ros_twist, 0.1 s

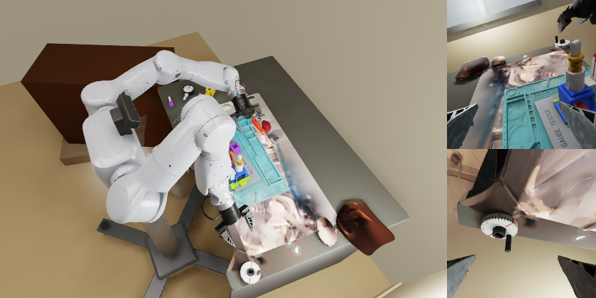R 270 -323 112, 16 -65 -74, 97 23 1, 81. L 519 54 175, -4 -93 -38, -96 14 -25, 82. Camera 68 -577 1118, 26 51 -82, 89 -45 0

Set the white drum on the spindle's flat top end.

right_twist: {linear: {x: -0.050, y: -0.044, z: -0.044}, angular: {x: -0.03, y: 0.08, z: -0.06}}
right_gripper: {position: 0.083}
left_twist: {linear: {x: 0.000, y: 0.000, z: 0.000}, angular: {x: 0.00, y: 0.00, z: 0.00}}
left_gripper: {position: 0.082}
